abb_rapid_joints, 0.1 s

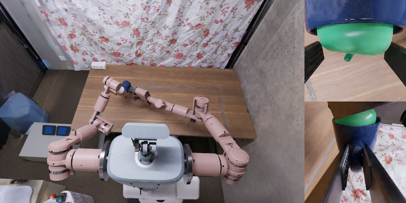R joints -25 103 -4 -44 -51 5 27, 623 164 161, 53 81 -24, 3 26 97, 16. L joints -131 -102 116 -86 -5 108 -13, 595 243 135, 32 -10 -94, -31 -95 0, 81. Camera -176 -22 1248, 54 1 -84, 4 -100 1
T_ROB_R: MoveAbsJ [-24.8,102.7,-4.1,-44.0,-51.1,4.5,27.1], vmax, fine, tool0;
T_ROB_R: g_MoveTo 15.7;
T_ROB_L: MoveAbsJ [-130.8,-101.7,115.6,-85.9,-4.9,107.7,-12.6], vmax, fine, tool0;
T_ROB_L: g_MoveTo 80.9;

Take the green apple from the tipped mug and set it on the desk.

T_ROB_R: MoveAbsJ [-24.9,102.8,-4.1,-44.3,-51.0,4.6,27.1], vmax, fine, tool0;
T_ROB_R: g_MoveTo 0.0;
T_ROB_L: MoveAbsJ [-131.8,-99.6,118.2,-85.4,-8.3,106.8,-15.3], vmax, fine, tool0;
T_ROB_L: g_MoveTo 50.0;
